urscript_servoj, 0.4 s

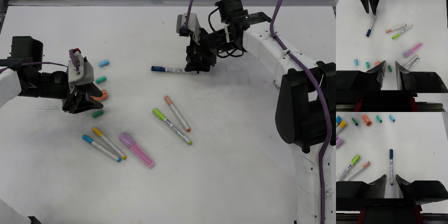R joints 17 140 116 -40 -47 -57, 490 -49 62, 7 79 -61, 99 -10 -2, 25. L joints 2 103 66 -40 61 74, 351 186 104, 14 -86 -49, -98 -17 2, 32. Camera 4 1 802, 41 1 -91, 1 -100 -1
servoj([0.2927, 2.4378, 2.0216, -0.6965, -0.8182, -0.9909]) # right
rq_move(185) # right
servoj([0.0338, 1.8061, 1.1566, -0.6996, 1.0569, 1.2874]) # left
rq_move(167) # left

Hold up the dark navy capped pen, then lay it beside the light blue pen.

servoj([0.3003, 2.4599, 2.0338, -0.6839, -0.8219, -0.9967]) # right
rq_move(184) # right
rq_move(165) # left
